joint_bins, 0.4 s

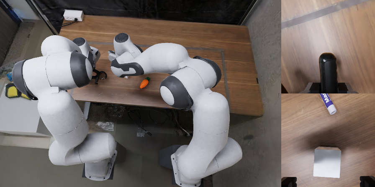R joints 23 37 16 -103 -13 139 111, 516 155 107, 0 2 -100, -35 -94 -2, 78. L joints 12 24 2 -132 0 156 -12, 507 375 68, 0 1 -100, 94 -34 -1, 19. Camera -21 23 1046, 36 2 -93, 7 -100 1

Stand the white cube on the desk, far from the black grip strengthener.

128 128 128 127 128 128 128 255 126 128 130 128 126 128 130 0
